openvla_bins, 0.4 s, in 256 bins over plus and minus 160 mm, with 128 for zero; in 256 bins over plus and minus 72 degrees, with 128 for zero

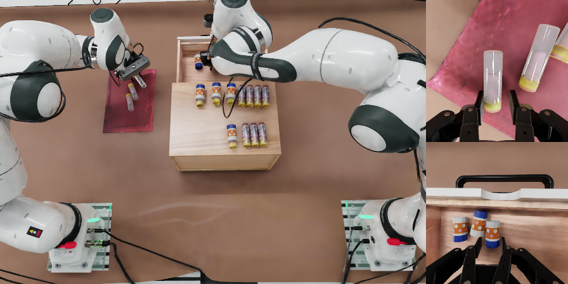R 16 -278 1050, -10 20 97, 99 -2 11, 45. L -325 -275 1183, 3 31 95, -79 59 -17, 35. Camera 1046, -3 -32 -95

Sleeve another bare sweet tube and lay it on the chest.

128 128 128 128 128 128 131 128 128 128 128 128 128 101
